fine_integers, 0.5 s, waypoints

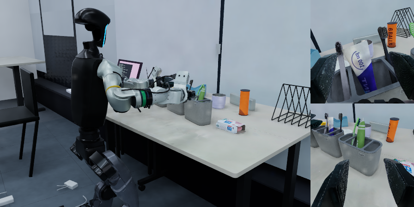R 276 -286 174, 88 46 -15, 46 -89 -2, 45. L 429 1 163, 93 -36 5, -35 -93 -15, 65. Camera -510 -1138 450, 56 78 -27, 81 -59 -1
27616,-28569,17423,-21087,-4947,-18053,4457,42886,137,16277,19998,-5228,21528,6525

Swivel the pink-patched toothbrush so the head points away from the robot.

27637,-28559,17392,-21062,-4966,-18081,4500,42058,645,16282,20165,-4946,21378,6620
